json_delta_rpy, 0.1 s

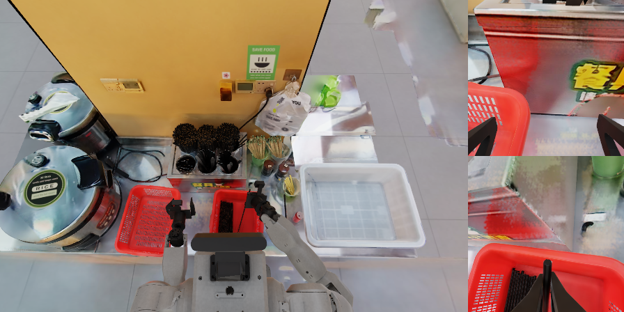R 465 -83 172, 65 32 -68, 9 -93 -36, 7. L 438 251 164, 92 2 -38, 2 -100 1, 89. Camera 62 -15 1444, 44 0 -90, -1 -100 -1

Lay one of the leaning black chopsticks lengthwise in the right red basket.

{"right": {"position": {"x": -3.4, "y": 8.2, "z": -15.1}, "rotation": {"roll": -1.4, "pitch": 0.9, "yaw": -0.2}, "grip": 0.01}}
